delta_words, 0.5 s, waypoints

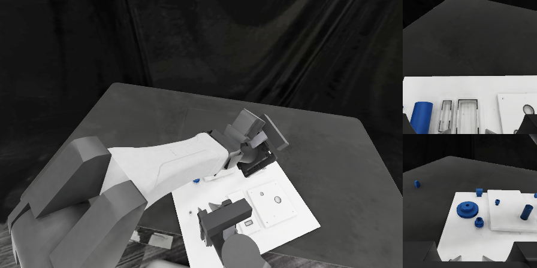R 36 492 124, -38 34 86, 92 2 40, 30. L 183 481 261, 72 64 27, 33 2 -94, 48. Camera 548, 4 79 61, 100 -5 0

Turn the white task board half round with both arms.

R right 1 down 40 near 1 tipnear 3 tipright 3 open 1 L left 1 down 40 away 2 tipnear 2 tipleft 2 open 1
